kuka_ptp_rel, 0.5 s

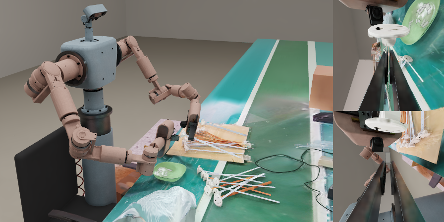R joints -46 63 30 -63 141 63 -1, 446 -57 164, -7 99 -11, -17 -12 -98, 7. L joints -122 -91 135 -76 -72 42 132, 546 -67 144, 21 -94 -29, -24 24 -94, 2. Camera 978 -1621 863, -32 88 -34, 94 34 0

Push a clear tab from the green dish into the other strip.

R: PTP_REL {A1 -1.85, A2 -0.62, A3 1.24, A4 -0.18, A5 2.63, A6 -1.23, A7 2.66}
R: GRIP(0.0)
L: GRIP(0.0)
